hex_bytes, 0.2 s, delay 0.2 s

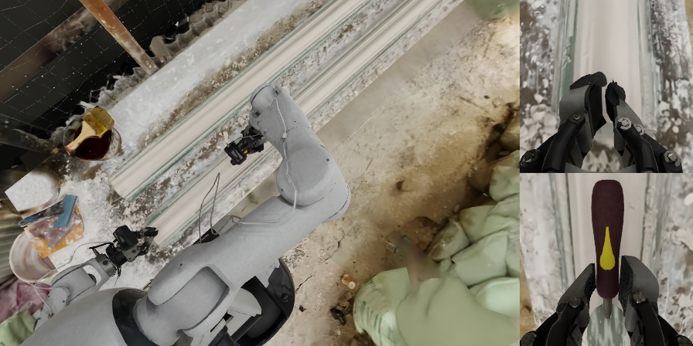R -44 807 204, -30 91 -29, -68 1 74, 23. L -371 815 -92, 61 57 55, 67 0 -74, 0. Camera 859, 0 99 14, 100 0 0

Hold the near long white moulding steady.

76B8007D5802807802FFF800800800800800800FFF
